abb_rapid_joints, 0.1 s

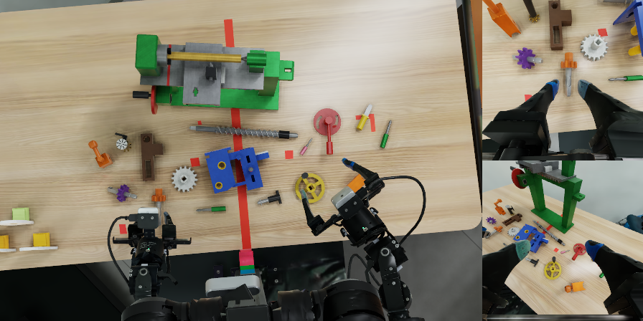R joints -44 31 13 114 18 27 1, 233 -170 200, 81 46 -37, 52 -85 8, 95. L joints 35 -14 -1 94 -11 -5 17, 188 191 32, 65 -6 -75, -10 -100 0, 34. Camera 175 0 1470, 8 -1 -100, -9 -100 0
T_ROB_R: MoveAbsJ [-43.8,31.4,13.3,113.8,17.7,26.7,1.1], vmax, fine, tool0;
T_ROB_R: g_MoveTo 94.8;
T_ROB_L: MoveAbsJ [35.0,-14.1,-0.5,94.0,-11.1,-4.5,17.2], vmax, fine, tool0;
T_ROB_L: g_MoveTo 33.8;

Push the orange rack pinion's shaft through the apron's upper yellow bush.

T_ROB_L: MoveAbsJ [33.3,-13.9,0.1,91.1,-11.2,-5.0,16.0], vmax, fine, tool0;
T_ROB_L: g_MoveTo 33.4;
